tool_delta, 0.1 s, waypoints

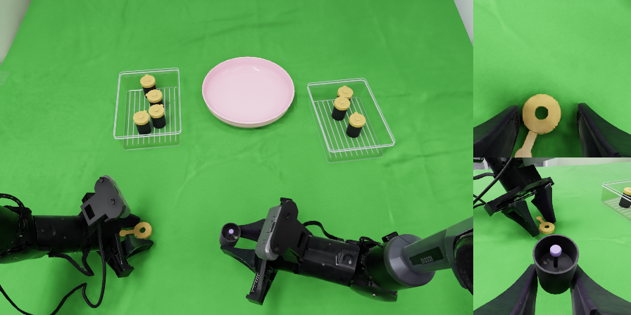R -9 599 264, -87 35 35, 35 -7 93, 27. L -172 674 313, 59 72 37, 53 -1 -85, 47. Camera 688, 0 82 57, 100 0 0

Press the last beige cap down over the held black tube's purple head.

R500501501499500499486 L496499504500500500471
